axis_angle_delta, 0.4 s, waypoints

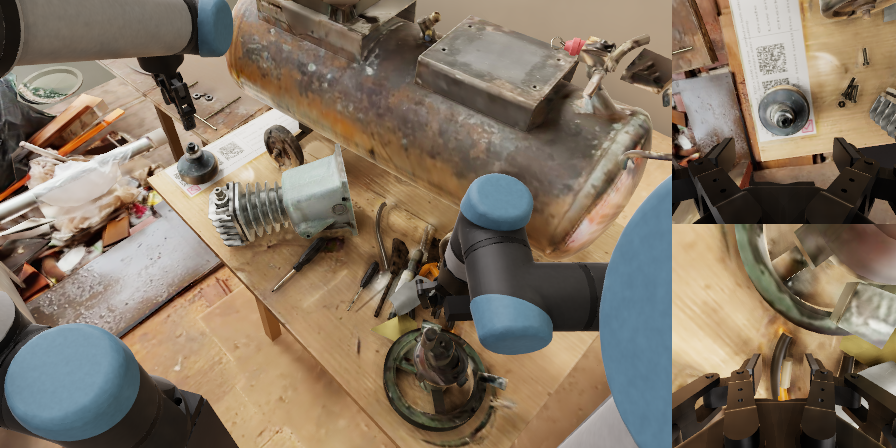R 298 -98 23, 5 2 -100, -29 96 0, 38. L 509 450 155, 0 -1 -100, -66 -75 0, 85. Camera -112 -17 729, 60 16 -79, 25 -97 -1

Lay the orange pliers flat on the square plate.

right position: 0.2 0.0 0.0; rotation: -0.06 -0.11 0.99 0.8; gripper: 0.3
left position: 0.0 -0.1 0.0; rotation: 0.14 0.95 0.28 0.2; gripper: 8.5
